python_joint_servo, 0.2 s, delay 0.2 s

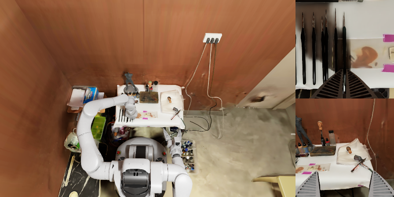R joints -143 5 8 -165 6 -25 8, 355 -247 154, 93 3 -38, 1 -100 -5, 119. L joints -32 25 126 -86 -171 29 54, 507 89 17, 6 1 -100, 0 -100 -1, 4. Camera -115 -44 1391, 52 0 -85, 2 -100 2
right.servo_j([-2.491, 0.085, 0.135, -2.888, 0.101, -0.441, 0.131])
right.gripper.move(0.119)
left.servo_j([-0.550, 0.444, 2.200, -1.504, -2.983, 0.512, 0.934])
left.gripper.move(0.004)

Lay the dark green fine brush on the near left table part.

left.servo_j([-0.551, 0.449, 2.201, -1.504, -2.982, 0.513, 0.925])
left.gripper.move(0.019)
